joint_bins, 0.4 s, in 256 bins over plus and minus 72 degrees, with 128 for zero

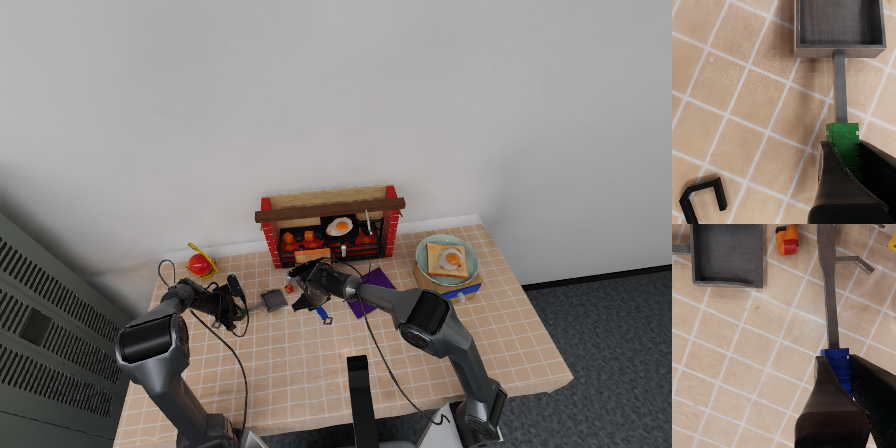R joints 49 123 -96 -7 54 28, 325 62 79, 25 14 -96, 46 -89 -1, 18. L joints 15 108 -57 -34 47 103, 333 292 36, 14 -36 -92, -91 -42 3, 18. Camera -121 14 939, 65 -4 -76, -10 -99 -3

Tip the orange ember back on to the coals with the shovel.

128 130 129 128 125 129 0 128 129 131 121 123 133 0
